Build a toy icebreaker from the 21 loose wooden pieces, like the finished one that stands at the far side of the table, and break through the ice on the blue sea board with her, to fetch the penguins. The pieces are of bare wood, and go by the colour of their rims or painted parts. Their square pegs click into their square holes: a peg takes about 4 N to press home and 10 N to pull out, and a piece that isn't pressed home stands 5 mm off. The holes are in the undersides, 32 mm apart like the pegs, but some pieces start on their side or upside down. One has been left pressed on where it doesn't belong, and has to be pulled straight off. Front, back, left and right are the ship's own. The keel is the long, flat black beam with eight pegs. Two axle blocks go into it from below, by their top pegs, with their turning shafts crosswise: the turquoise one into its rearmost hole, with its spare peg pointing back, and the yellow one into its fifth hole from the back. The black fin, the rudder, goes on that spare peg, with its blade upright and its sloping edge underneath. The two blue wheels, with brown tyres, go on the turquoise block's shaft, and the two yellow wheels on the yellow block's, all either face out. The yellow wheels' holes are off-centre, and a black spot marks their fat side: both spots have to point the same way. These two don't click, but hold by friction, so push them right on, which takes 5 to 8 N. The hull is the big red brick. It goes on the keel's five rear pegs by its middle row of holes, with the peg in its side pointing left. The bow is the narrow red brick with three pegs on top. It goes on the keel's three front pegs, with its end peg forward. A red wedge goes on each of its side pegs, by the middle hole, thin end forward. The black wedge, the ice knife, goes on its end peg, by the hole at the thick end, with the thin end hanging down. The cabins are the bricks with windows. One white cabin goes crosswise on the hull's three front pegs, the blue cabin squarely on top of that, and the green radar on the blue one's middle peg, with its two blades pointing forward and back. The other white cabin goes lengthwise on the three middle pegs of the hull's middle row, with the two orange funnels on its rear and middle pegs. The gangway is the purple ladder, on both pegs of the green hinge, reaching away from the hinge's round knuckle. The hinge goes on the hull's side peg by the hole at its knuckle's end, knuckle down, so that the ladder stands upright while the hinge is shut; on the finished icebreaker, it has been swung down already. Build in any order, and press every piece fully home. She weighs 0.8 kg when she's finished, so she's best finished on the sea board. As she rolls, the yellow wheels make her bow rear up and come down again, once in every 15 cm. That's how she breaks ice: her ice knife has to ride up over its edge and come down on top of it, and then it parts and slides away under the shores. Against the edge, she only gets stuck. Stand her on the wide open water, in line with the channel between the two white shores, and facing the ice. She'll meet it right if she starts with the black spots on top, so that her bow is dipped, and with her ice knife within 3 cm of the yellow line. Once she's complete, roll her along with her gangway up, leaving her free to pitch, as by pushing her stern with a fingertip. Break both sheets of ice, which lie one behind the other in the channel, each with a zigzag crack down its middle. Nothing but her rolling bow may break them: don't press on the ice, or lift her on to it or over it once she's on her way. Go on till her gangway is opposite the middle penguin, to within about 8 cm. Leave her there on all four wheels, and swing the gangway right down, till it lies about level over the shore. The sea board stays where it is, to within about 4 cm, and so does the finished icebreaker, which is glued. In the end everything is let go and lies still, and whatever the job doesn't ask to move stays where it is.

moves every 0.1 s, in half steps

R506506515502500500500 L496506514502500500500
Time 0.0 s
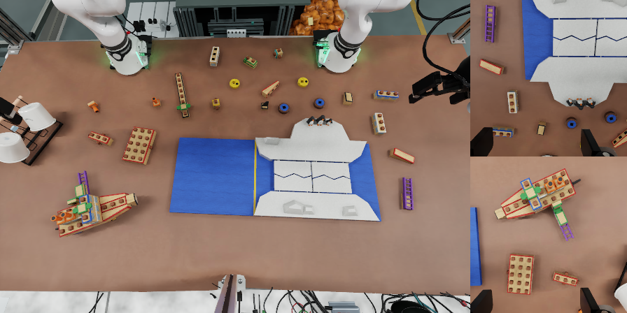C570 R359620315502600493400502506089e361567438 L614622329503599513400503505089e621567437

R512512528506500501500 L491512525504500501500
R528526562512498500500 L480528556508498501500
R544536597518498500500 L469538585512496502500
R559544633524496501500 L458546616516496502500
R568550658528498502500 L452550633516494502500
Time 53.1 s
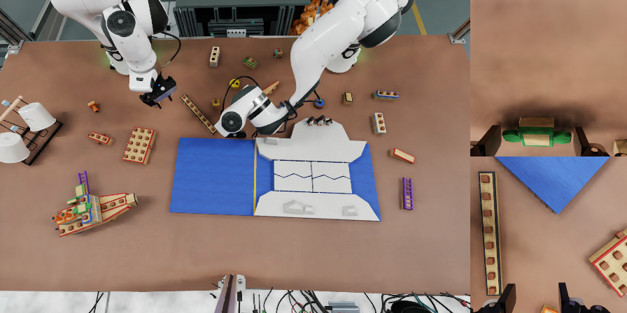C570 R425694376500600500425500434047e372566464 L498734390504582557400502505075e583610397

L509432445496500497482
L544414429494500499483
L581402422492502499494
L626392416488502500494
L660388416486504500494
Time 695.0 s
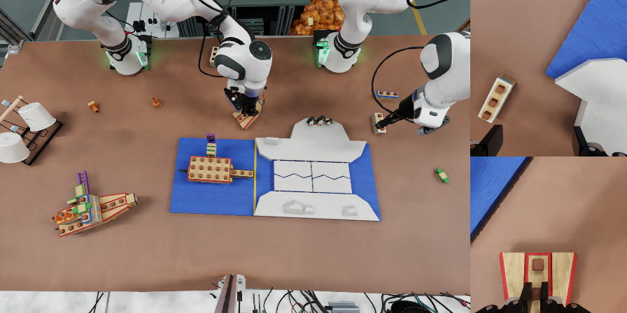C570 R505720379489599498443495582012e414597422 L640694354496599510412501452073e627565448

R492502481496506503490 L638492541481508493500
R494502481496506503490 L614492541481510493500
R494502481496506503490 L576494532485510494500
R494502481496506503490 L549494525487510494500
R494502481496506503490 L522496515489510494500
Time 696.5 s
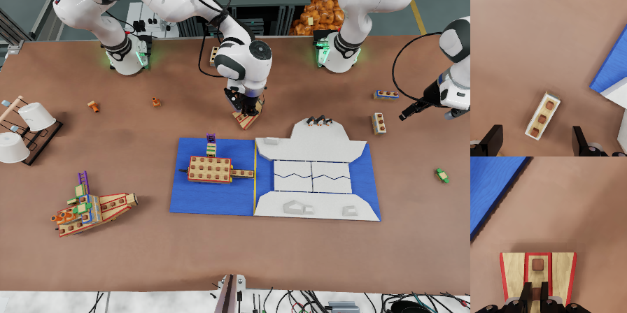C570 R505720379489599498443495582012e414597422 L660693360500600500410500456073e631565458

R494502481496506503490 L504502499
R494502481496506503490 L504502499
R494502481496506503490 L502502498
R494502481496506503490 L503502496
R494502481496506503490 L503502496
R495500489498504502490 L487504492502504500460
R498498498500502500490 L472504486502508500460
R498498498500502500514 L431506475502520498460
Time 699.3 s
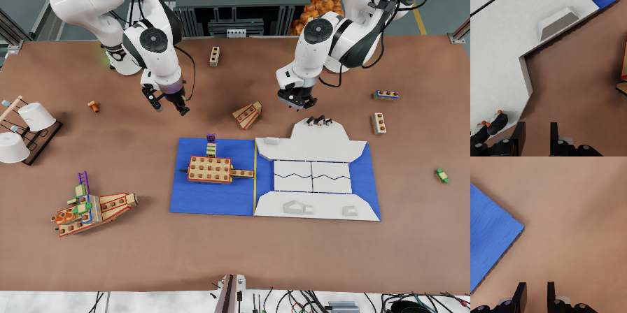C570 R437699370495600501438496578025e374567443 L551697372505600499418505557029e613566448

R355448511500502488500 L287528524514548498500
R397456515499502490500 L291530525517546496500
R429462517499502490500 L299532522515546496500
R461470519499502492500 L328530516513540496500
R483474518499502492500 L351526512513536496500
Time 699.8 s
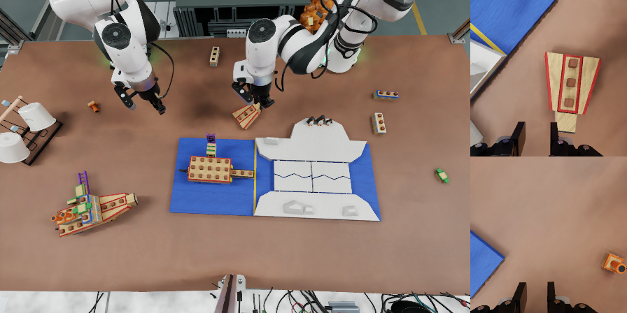C570 R420696370497600500437498578025e366565453 L517700377505600502438502578029e598571435

R494476517501502492500 L390522510511526495500
R496476514501502492500 L416518507509520495500
R496476514501502492500 L447514507507512495500
R496476514501504492500 L467510508507506495500
R494478511499504494500 L480508512507502495500
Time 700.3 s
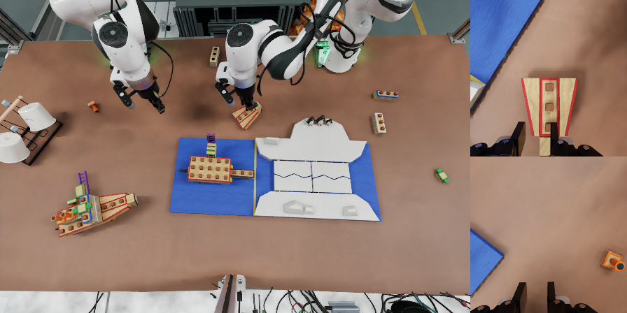C570 R420695370498600501437498578025e366565454 L506701376505600503446501584029e591576430

R493480509 L484508512507502495500
R495486507 L486508512507502495500
R497494506 L486510512507502495500
L485510510
R502504502 L487510508
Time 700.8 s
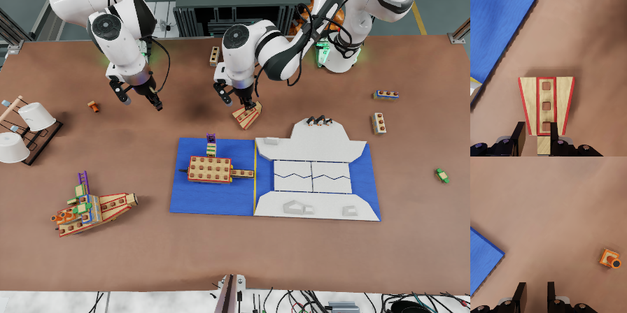C570 R419692372501600499438501579025e363565458 L505702377508600505447500585029e590577429

R502504500 L491506505
R504504499 L496502501
R504504497
R504502497 L502496500
R504502497 L504496503
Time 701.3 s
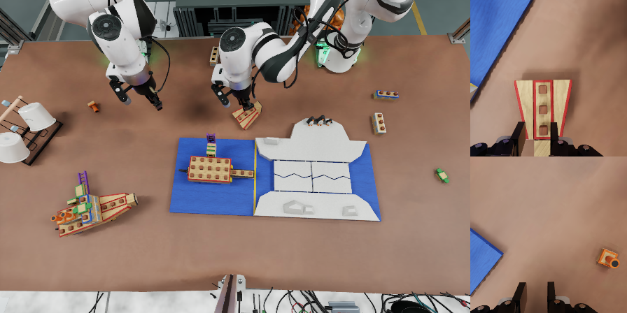C570 R419693372500600500438500579025e363565458 L503703377508599506447499585029e588578428

R504502497 L504496503
R504502497 L504496503
R504502497 L504496503
R504502497 L504496503
R504502497 L504496503
L504496503
L504496503
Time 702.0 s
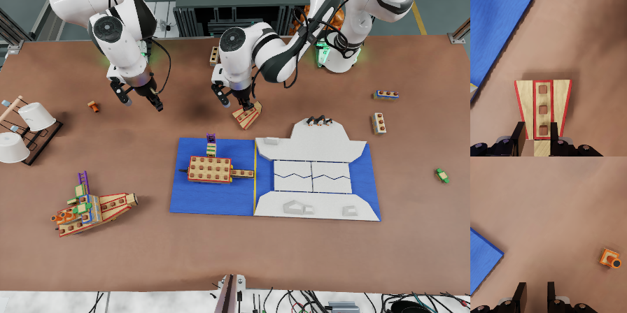C570 R419693371500600500438500579025e364565457 L503703377508599506447499585029e588578428

L504496503
L504496503
L504498503
L506498503
L505500505
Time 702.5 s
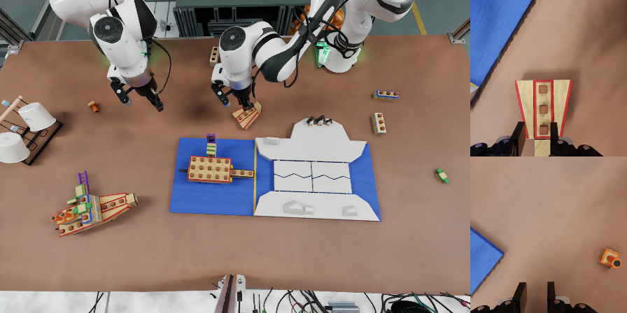C570 R420693371500600500438500578025e364565457 L503702377508600506447499585029e588578428

L505502505
L504502503
hold
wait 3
L498516500497498504500
L500532502496498503500
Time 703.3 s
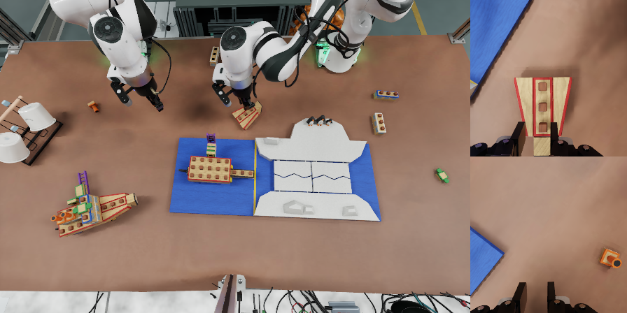C570 R420693371500600500438500578025e364565457 L504703378508600506446499584029e589578428

L500554502493496505500
L500566502493498505500
L498564498491498505500
L497560494494500503500
L493556489494502501500
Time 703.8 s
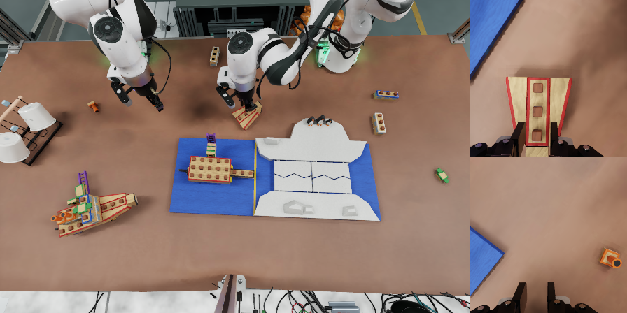C570 R420693371500600500438500578025e364565457 L505710381505600505444499583029e589578428

L492552485494502499500
L490548485494504499500
L488540484494504499500
L488538486494504499500
L488536486494504499500
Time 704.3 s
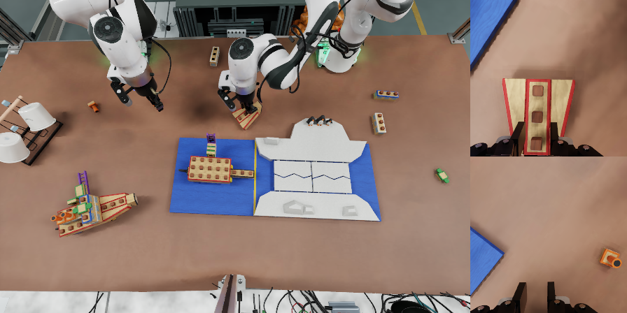C570 R420693371500600500438500578025e364565457 L506715381504600505443499582029e587579426

L488538486494504499500
L488540486494504499500
L488534486494504499500
L488530486494504499500
L488524486494504499500
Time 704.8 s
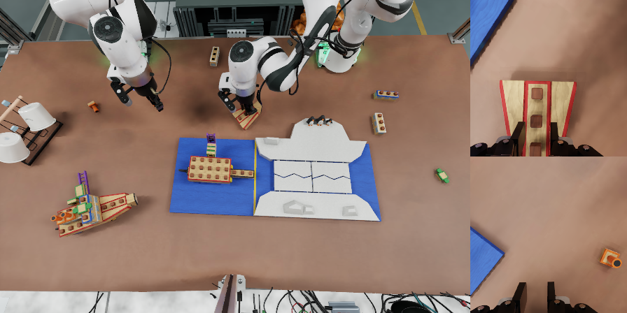C570 R420693371500600500438500578025e364565457 L506718381504600504443499582029e586580425

L490522487494504499500
L490520487494504499500
L490520487494504499500
L489518489
L489514492
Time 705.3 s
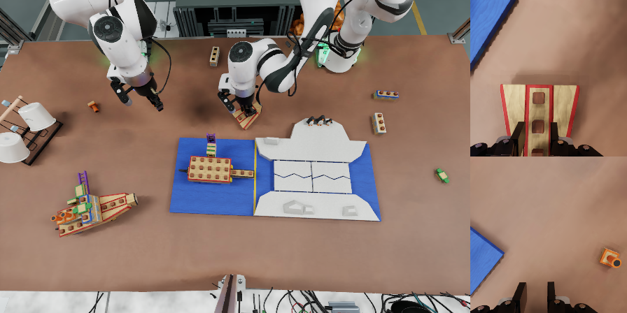C570 R420693371500600500438500578025e364565457 L506720380505600502445501583029e585581425

L491508493
L493500493
L495496493
L497496496
hold
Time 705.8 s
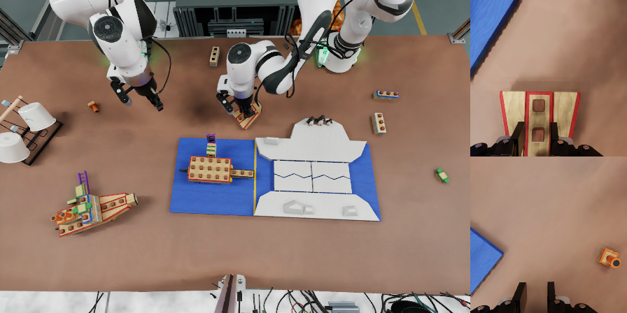C570 R420693372500600500438500579025e364565457 L504721379504600501445501583029e584582424

hold
L504500503
L504500503
L504500503
L504500503
L504500503
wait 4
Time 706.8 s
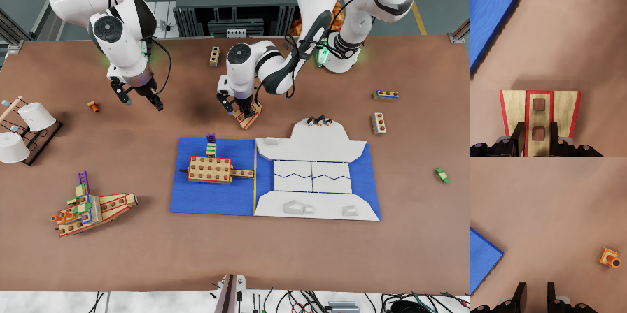C570 R420693372500600500438500579025e364565457 L505721379505600502445501583029e584582424

L500498500500500500471
L500498500500500500471
L500498500500500500473
L500498500500500500487
L500498500500500500487
L500498500500500500487
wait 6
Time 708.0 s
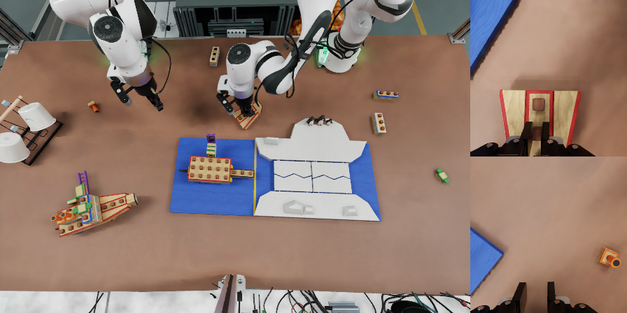C570 R420693372500600500438500579025e364565457 L505721379505600502445501583013e584582424

R508500485500504500540 L500482500
R516498470500510500540 L500466500
R539496435500522500540 L502430488500502502490
R560498399502532502540 L505396476499504504490
R583504362504542503538 L510370457501508506490
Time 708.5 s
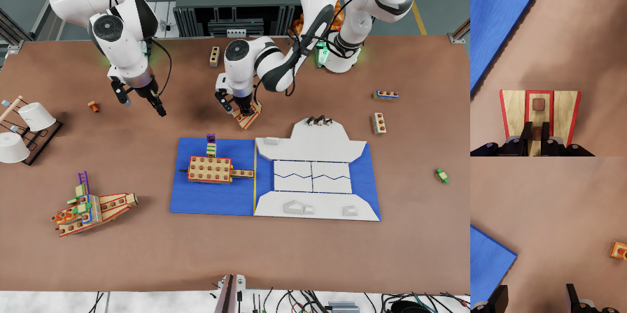C570 R424690365501600497448503585068e366565453 L504713375505600501445503583013e586581425

R599512336505550505526 L516358442503514508490
R607520320507554505514 L520372410504524515490
R610524313509556505500 L521392386503534521490
R607524315509556505500 L522428362505544527490
R605522318507554507500 L522456350504550531490
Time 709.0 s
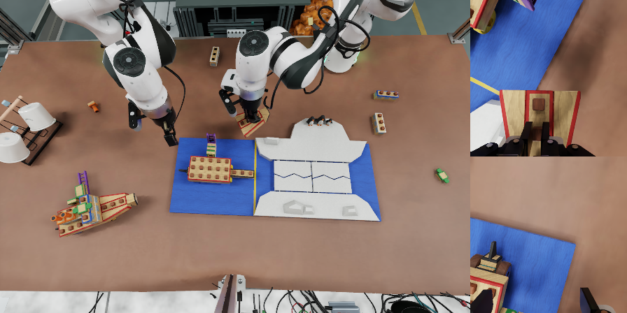C570 R440688340500600498477502597088e377571430 L508693357498600499458500591013e594576426

R590520338507548507500 L517482343502554533490
R579520359505542507500 L506500335497556536490
R559522393505530507500 L494522336495554536490
R543522419503522506500 L488536335493550535490
R523520449503512506500 L481548358496540530490
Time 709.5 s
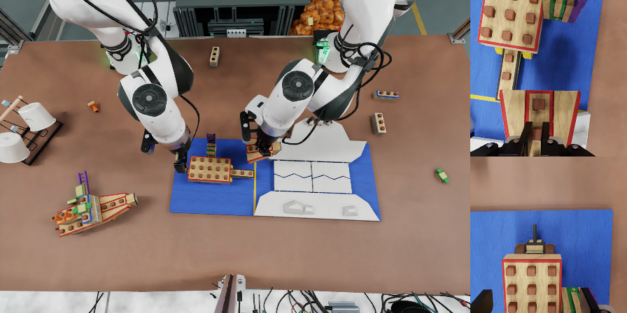C570 R454689317499600500504500600088e387585411 L516691325481598501493498600013e598583413

R510518469503506506500 L476554378497530526490
R503516480501502506500 L471548411497520520490
R498516488501500506500 L468538437498512518490
R497518490501500506500 L469520464498508514490
R495520489501500506500 L470504480498504512490
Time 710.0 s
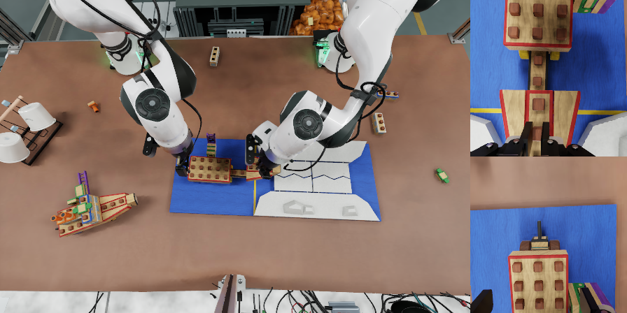C570 R455689315499600500506500600088e389588409 L516700311476597502504498600013e597592402

R497518490 L475496489498504512490
R499514492 L479492493499504510490
R501508494 L481494493499502510490
L483496494499502510490
L487498494499502508490
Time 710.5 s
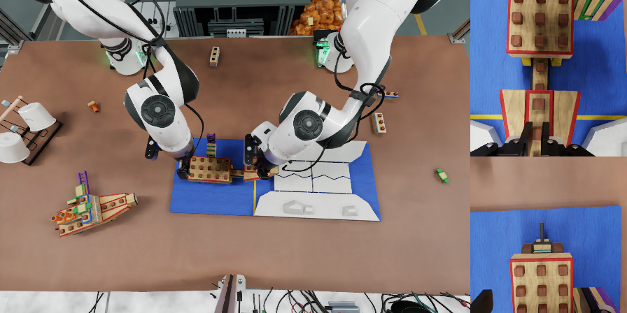C570 R455691313497600501506500600088e391590407 L514699311473596502505499600013e597593401

R500496502 L491502495499502506490
R500496502 L494504497
R497498504 L496504497
R497498504
R497498504
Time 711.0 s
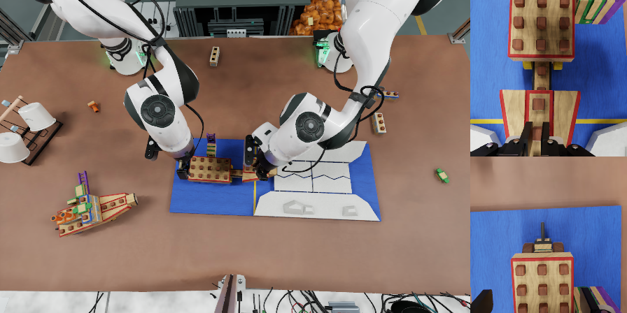C570 R455691313497600500506500600088e391590407 L513700310471596502505499600013e597594401

R497498504
R497498504
R497498504
R497498504
R497498504
R497514504
R497530506
R497550506500500502500
R498562502
R503562494
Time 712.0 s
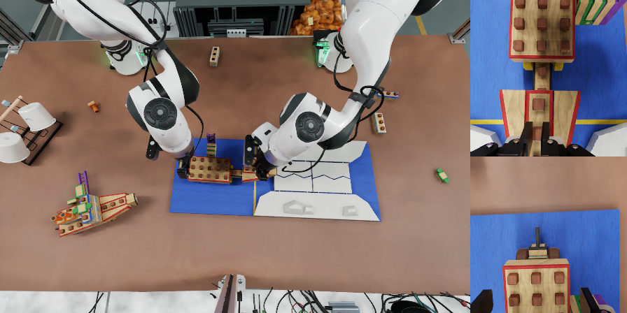C570 R454696315495600502506498600088e391590407 L513699310471596502505500600013e597594401

R505560491
R508552489
R508544487
R508538487
R508532487
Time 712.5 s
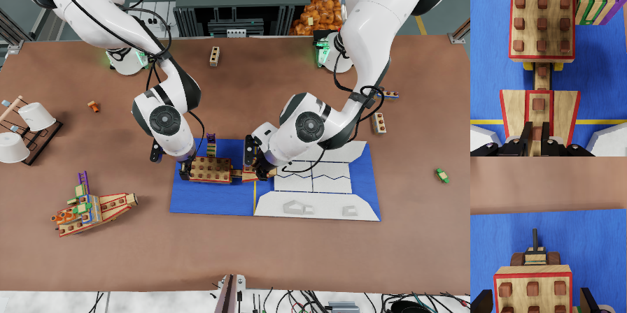C570 R454703315495600502506498600088e392592405 L513699310471596502505500600013e597594401

R506530487
R506530489
R506532489
R506532489
R506526489
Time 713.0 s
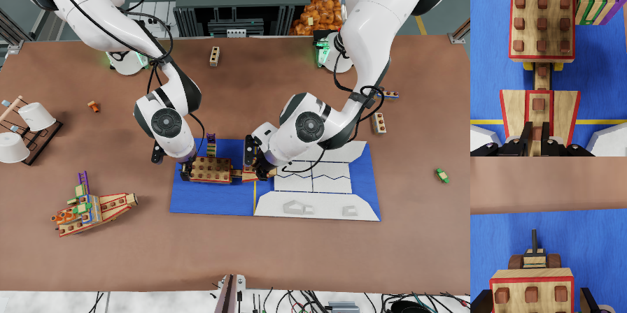C570 R453706315495600502506498600088e392593405 L513699310471596502505500600013e597594401

R506520487
R508516487
R508514487
R508514487
R508514487
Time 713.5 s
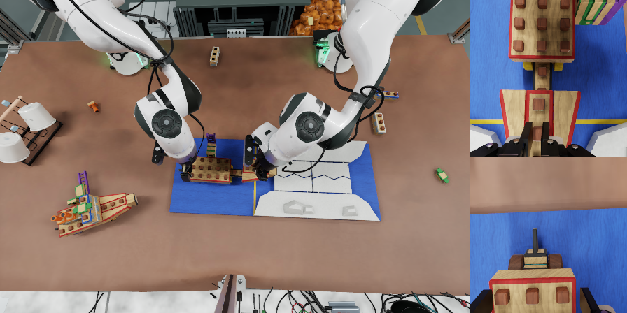C570 R454707315495600501506499600088e392593404 L513699310471596502505500600013e597594401

R505514491
R503510492
R503506496
hold
R502496498
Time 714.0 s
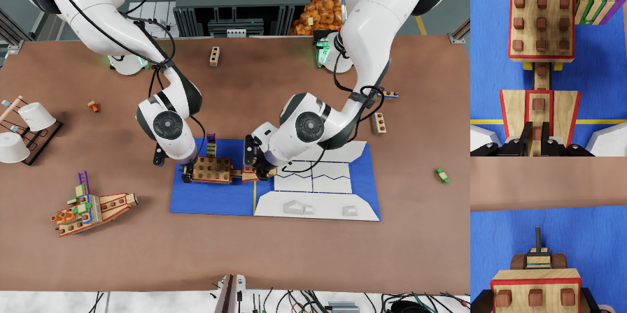C570 R454709314496600500506500600088e393594404 L513699310471596502505499600013e597594401

R500496500
R500496498
R500496498
R500496498
R500496500
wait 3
R500498502500500502460
R500498502500500502460
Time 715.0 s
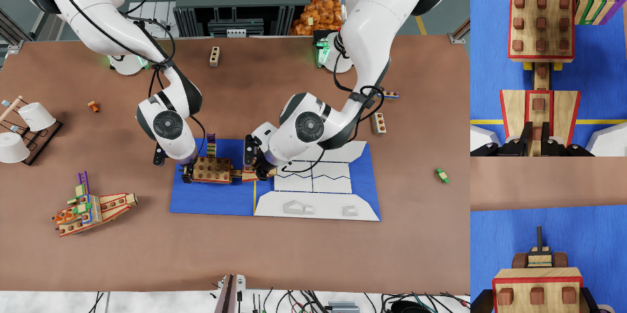C570 R454708313496600500506500600087e393594404 L513699310471596502505499600013e597594401

R500498502500500500460
R498500502500500500460
R498500502500500500460
R498500502500500500460
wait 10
L484494502
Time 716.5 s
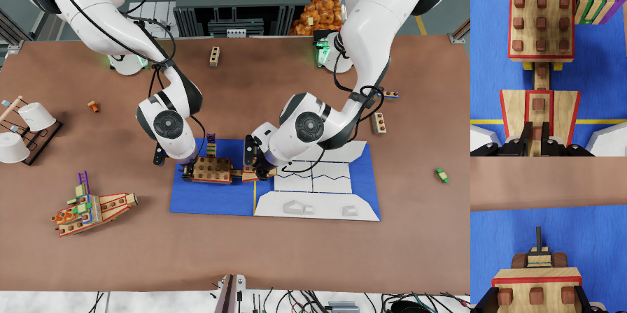C570 R454708314496600500506500600077e393594404 L513700310471596502505499600013e597594401

L467492502498498502490
L449488503
L437488502496498503490
L446508497
L461532491
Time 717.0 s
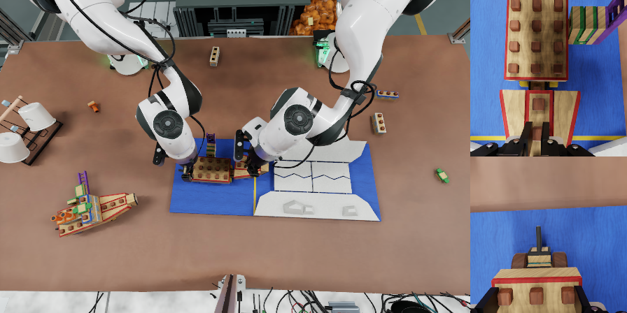C570 R454708314496600500506500600077e393594404 L505697313470595501506500600013e595594401

L474546484
L481552479
L485538478
L487524480496496501490
L490510481494498501490
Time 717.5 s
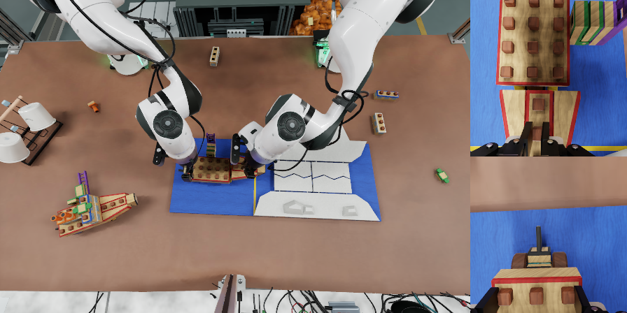C570 R454708314496600500506501600077e393594404 L503703313470595502505499600013e593598399

L492504481494498501490
L494504483494498501490
L494504485
L494506487
L495506493
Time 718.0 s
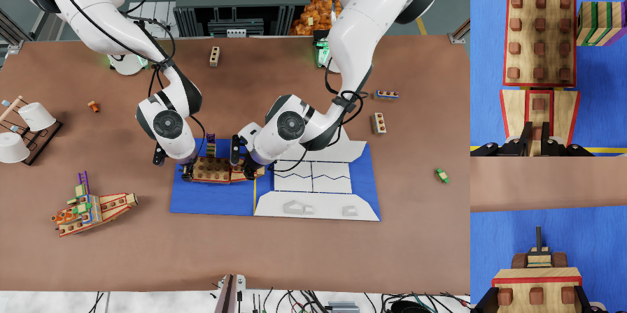C570 R454708314496600500506501600077e393594404 L502703311470595500505502600013e592598399

L495504495
L496502497
hold
hold
hold
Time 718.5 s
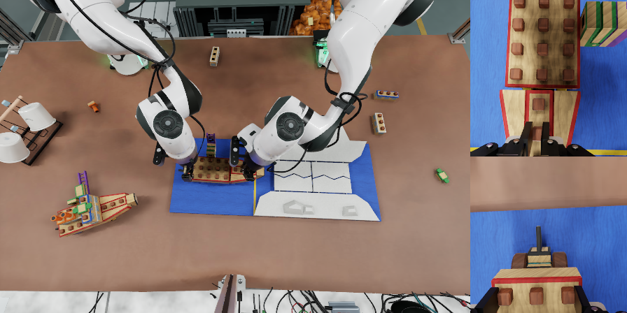C570 R454708314496600500506501600077e393594404 L502704310470595499504502600013e592599399

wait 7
L502504502
L499506504
L499510504
L499514504
L500518502
L500520500
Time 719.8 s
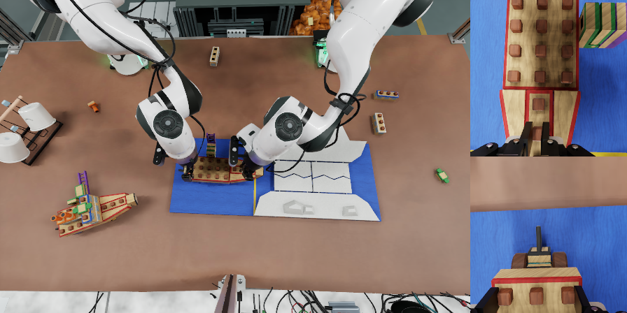C570 R454708314496600500506501600077e393594404 L501705311469595500504502600013e592599399

L502520500
L502520502
L500520500
L500520500
L500520500
L500520500
L500520500
L502518500
L502518500
L502518500
L502518500
L502518500
L502518500
L502518500
L502518500
L502518500
L502518500
L502528502
L500538502
L500546502
